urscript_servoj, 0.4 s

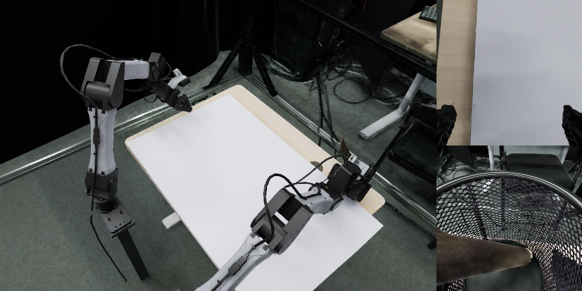R joints 3 159 123 11 -3 -2, 718 -188 46, 90 9 -44, 11 -99 1, 84. L joints 37 119 87 -38 34 25, 425 424 100, 55 -30 -78, -3 -94 35, 94. Camera -49 -412 953, 40 52 -75, 79 -61 0
servoj([0.0471, 2.7734, 2.1440, 0.1860, -0.0545, -0.0372]) # right
rq_move(27) # right
servoj([0.6393, 2.0853, 1.5136, -0.6664, 0.6012, 0.4416]) # left
rq_move(0) # left

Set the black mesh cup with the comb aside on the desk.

servoj([0.0468, 2.7728, 2.1439, 0.1686, -0.0542, -0.0383]) # right
rq_move(0) # right
